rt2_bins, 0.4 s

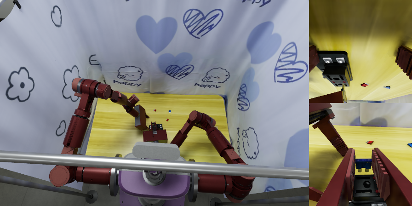R 414 27 54, 95 16 -25, 17 -99 1, 18. L 433 69 16, 7 -44 -89, 98 17 -1, 91. Camera -119 4 1270, 50 2 -86, 7 -100 2

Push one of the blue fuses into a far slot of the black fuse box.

0 126 127 125 128 129 126 255 128 128 128 128 128 128 0
